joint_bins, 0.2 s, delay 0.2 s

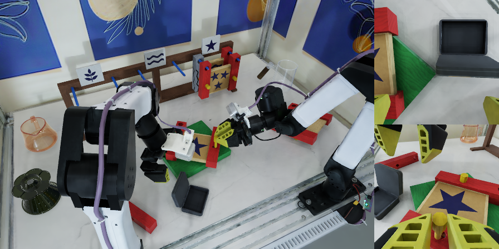R joints 23 90 23 40 -52 -21, 256 -54 98, 20 94 -27, 98 -21 -1, 14. L joints -28 95 71 -67 24 106, 221 111 99, -22 -33 -92, -75 66 -6, 92. Camera -200 257 693, 65 -29 -70, -41 -91 0

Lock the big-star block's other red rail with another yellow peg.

128 128 128 128 128 128 23 127 128 127 128 126 130 254
